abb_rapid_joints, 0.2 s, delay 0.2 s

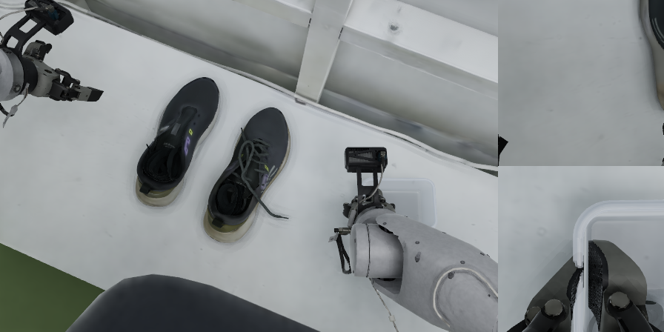R joints 10 -64 -48 -97 32 37 4, 451 -119 44, 46 13 -88, 40 -91 8, 2. L joints 98 -28 -102 -106 21 -2 -61, 406 432 183, 48 -16 -86, -17 -98 9, 111. Camera 195 3 1022, 22 10 -97, 42 -91 0
T_ROB_R: MoveAbsJ [10.1,-64.3,-48.1,-96.9,32.4,36.6,4.5], vmax, fine, tool0;
T_ROB_R: g_MoveTo 2.1;
T_ROB_L: MoveAbsJ [97.5,-27.9,-102.2,-106.4,20.5,-1.8,-61.4], vmax, fine, tool0;
T_ROB_L: g_MoveTo 111.4;

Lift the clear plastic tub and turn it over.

T_ROB_R: MoveAbsJ [14.1,-61.8,-47.7,-100.4,32.9,35.7,6.8], vmax, fine, tool0;
T_ROB_R: g_MoveTo 0.0;
T_ROB_L: g_MoveTo 111.9;
